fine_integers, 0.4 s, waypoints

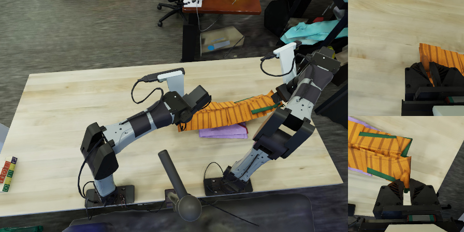R 294 -491 184, 26 -7 -96, 33 -93 16, 12. L 318 -52 177, 67 9 -74, 15 -99 1, 12. Camera -112 -20 851, 48 -3 -87, -8 -100 -1
29376,-49059,18404,29553,5299,3735,1211,31821,-5165,17676,-28811,-2213,-11240,1160

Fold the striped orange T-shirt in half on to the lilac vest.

27635,-55042,18827,29037,4292,3906,0,33658,-11178,18626,-29363,-817,-11922,0
